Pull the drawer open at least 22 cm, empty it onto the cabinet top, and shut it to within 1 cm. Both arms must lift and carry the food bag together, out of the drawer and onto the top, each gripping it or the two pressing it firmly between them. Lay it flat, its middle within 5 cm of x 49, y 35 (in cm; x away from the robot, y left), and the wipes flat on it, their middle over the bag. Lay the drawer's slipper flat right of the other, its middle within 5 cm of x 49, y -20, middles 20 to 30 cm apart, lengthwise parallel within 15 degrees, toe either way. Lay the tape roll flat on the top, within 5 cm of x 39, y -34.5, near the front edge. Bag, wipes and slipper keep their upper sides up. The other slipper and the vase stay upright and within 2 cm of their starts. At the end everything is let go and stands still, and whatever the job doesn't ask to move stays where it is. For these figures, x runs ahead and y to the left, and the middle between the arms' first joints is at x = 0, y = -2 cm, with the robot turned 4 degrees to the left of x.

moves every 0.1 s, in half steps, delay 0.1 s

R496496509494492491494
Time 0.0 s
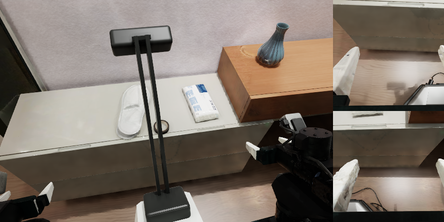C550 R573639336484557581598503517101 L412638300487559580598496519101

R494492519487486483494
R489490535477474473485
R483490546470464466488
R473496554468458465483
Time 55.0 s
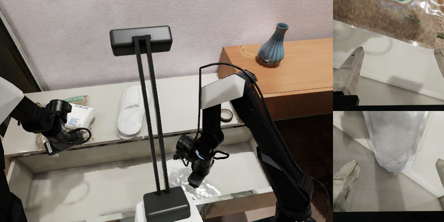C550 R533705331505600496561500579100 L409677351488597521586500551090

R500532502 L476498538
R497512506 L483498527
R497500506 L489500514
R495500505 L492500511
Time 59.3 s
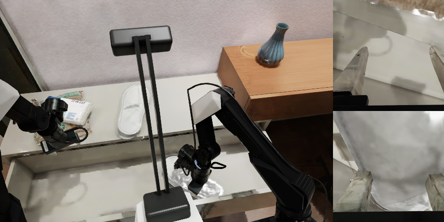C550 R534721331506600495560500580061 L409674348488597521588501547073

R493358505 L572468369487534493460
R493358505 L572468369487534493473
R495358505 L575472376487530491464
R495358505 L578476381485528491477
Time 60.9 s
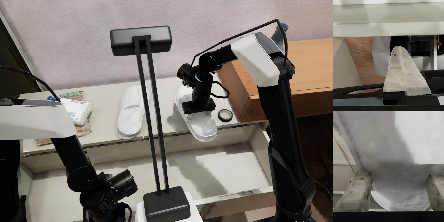C550 R530665377501600494598500518061 L459677286503600492599498517000

R478524592502528500490 L496522491
R482536570502518500490 L496508491
R493540537500508500490 L497500493
R498542520 L499500494
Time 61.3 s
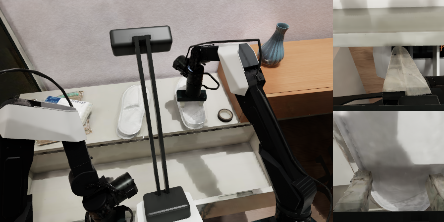C550 R525671393500600495600500502061 L458681286502600492599499517000

R501526506 L499500494
R501514504 L499500494
R502504500 L499500496
R502502500 L499500496
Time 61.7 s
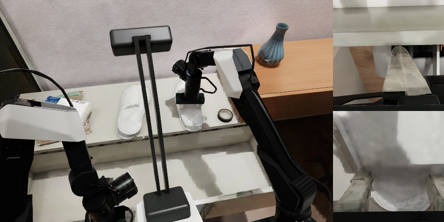C550 R525677395500600495600500500061 L459681285503600491599499516000

hold
hold
hold
hold
hold
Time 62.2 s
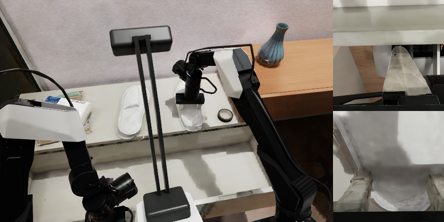C550 R525677395500600495600500500061 L458681285503600491599499516000

L499500504
L498500510
R502500498500502498516 L497498518
R502500498500500498516 L497500526
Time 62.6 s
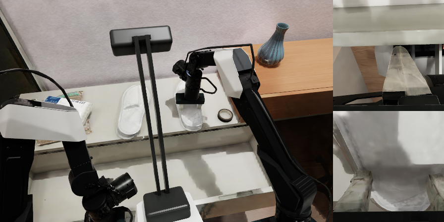C550 R525677395500600495600500500061 L458681285502599490599500515000

R501482496500500500535 L498498532
R501464494500500500524 L498498532
R502436490504500501513 L493498566510496500500
R502414488508500502500 L486500603518496501500
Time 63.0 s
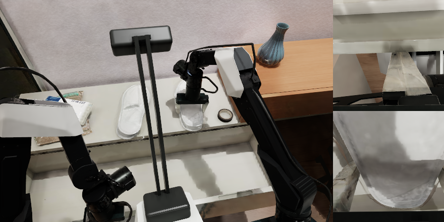C550 R526676394501600493600499500096 L457681288502599487599500513000

R515414464520496504500 L483500633526490505500
R529428443532494504500 L481500643527488505500
R549436416540494504500 L481498639526490503500
R558438401548492505500 L483498629522492502500
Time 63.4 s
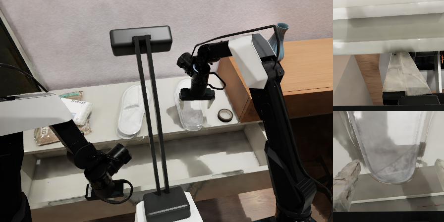C550 R529663389500600504600500501097 L454681306500600496599500512000

R566436389554490504500 L481498621520494504500
R572434379558490505500 L480498623520494504500
R566442390550490506500 L482496623522494502500
R555452405542492506500 L482496625522494502500
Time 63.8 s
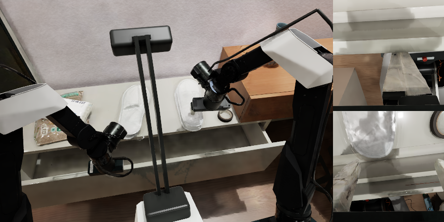C550 R539653374499594534600499505097 L451681329499600508599500513000

R531472443523494506500 L484496603516494501500
R504490478507496505500 L488496583510494500500
R496494499 L491496559506496499500
R496494501 L491500545
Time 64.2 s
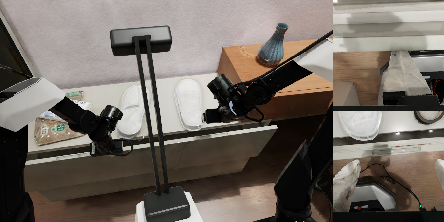C550 R545649364497588546600499509097 L448680347498598518599499515000

R496496501 L492500531
R498496502 L494500523504500501500
R498496502 L494500519
R498496502 L494500519506498501500
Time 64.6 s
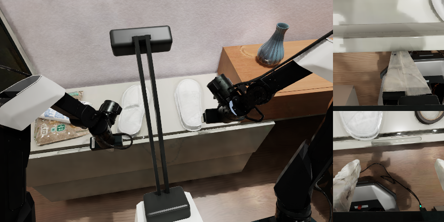C550 R545649364496588546600499509097 L448680352498598518599499515000

L494498521506498501500
L495496524508498502500
L496494522506496501500
L496494520506496501500
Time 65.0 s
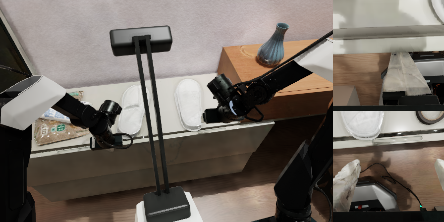C550 R545649364496588547600500509097 L447681352498598518599500514000

L497496516506496501500
L497496514
L497496514
L497496514
L498496512
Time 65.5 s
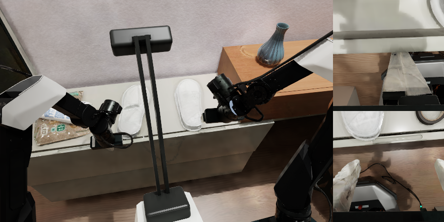C550 R545649364496588547600500509097 L447681353497598519599500514000

L498496510
L499496506
hold
hold
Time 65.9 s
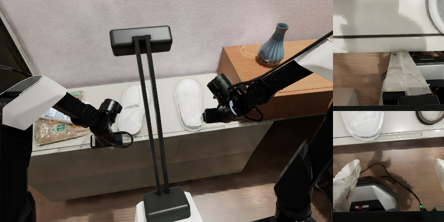C550 R545649364496588547600500509097 L447681354497598520599500515000

hold
L500494490
L502488478
L495472454504502501514
L489460433506506499509
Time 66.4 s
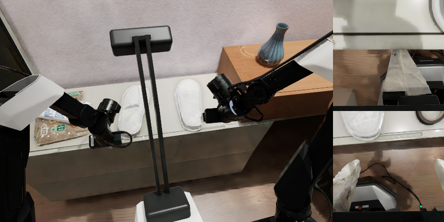C550 R545649364496588547600500509097 L446679354496597523598500517001

L467444416510508500527
L449434415516508503520
L439428413520510504533
L439428413520510502522
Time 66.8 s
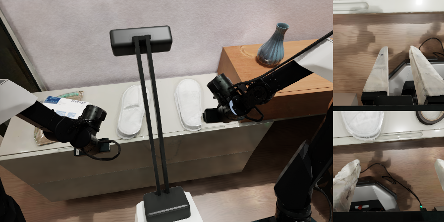C550 R545649364496588547600500509097 L438667341495594534599500515033

L451444425514508503522
L464460442510506502512
L486484465502506500506
L496500479
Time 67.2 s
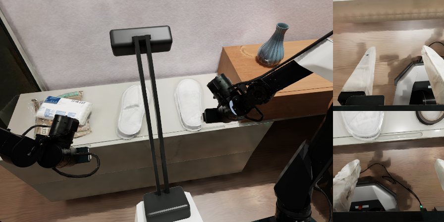C550 R545649364496588547600500509097 L429656331495589545599499513059

L503508486496506501500
L502508488496506501500
L504508489496504501500
L505508487496504501500
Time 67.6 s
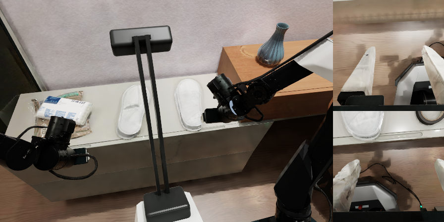C550 R545649364496588547600500509097 L429655330495589546599499512060

L504508489
L501504494
hold
hold
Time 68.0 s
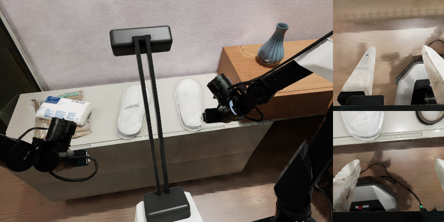C550 R545649364496588547600500509097 L429656329495589545599500511060

hold
hold
hold
hold
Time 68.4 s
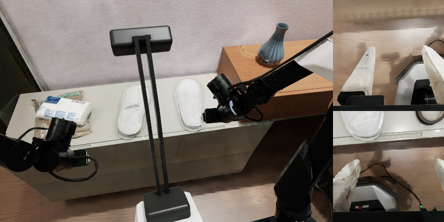C550 R545649364496588547600500509097 L429656329495589545599500511060

hold
hold
hold
hold
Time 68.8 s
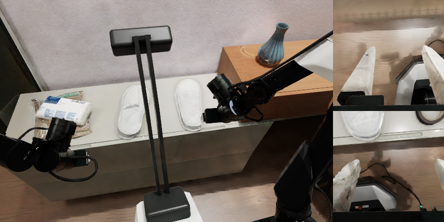C550 R545649364496588547600500509097 L429656329495589545599500511060

hold
hold
hold
hold
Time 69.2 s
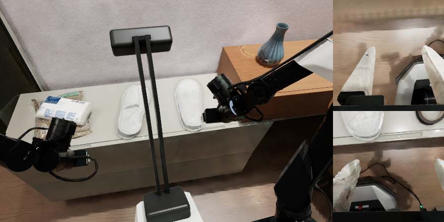C550 R545649364496588547600500509097 L429656329495589545599500511060

done
